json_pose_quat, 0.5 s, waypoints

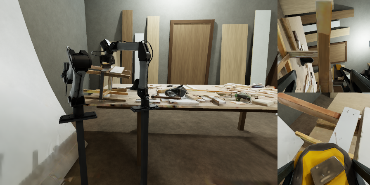R 377 -30 332, 86 -1 -51, -4 -100 -5, 79. L 316 191 257, 88 -46 9, -13 -6 99, 74. Camera -889 233 333, 89 -41 -20, -42 -91 1
{"right": {"position": [0.377, -0.030, 0.332], "rotation": [0.012, -0.867, 0.027, -0.497], "gripper": 0.079}, "left": {"position": [0.316, 0.191, 0.257], "rotation": [0.610, 0.594, 0.316, 0.418], "gripper": 0.074}}

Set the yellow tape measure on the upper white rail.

{"right": {"position": [0.377, -0.030, 0.316], "rotation": [0.010, -0.869, 0.030, -0.493], "gripper": 0.038}, "left": {"gripper": 0.075}}
